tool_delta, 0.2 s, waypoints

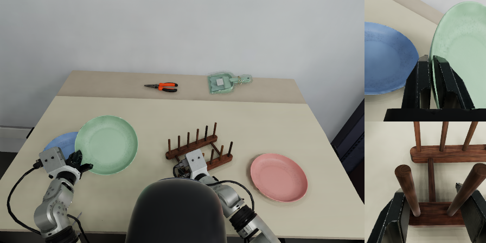R 32 680 453, -40 46 79, 89 0 45, 45. L -298 596 437, -7 23 97, 89 -42 16, 5. Camera 731, 2 72 70, 100 -3 0

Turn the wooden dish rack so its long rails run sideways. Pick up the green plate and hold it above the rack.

R505507499486502507455 L500543509494503505495
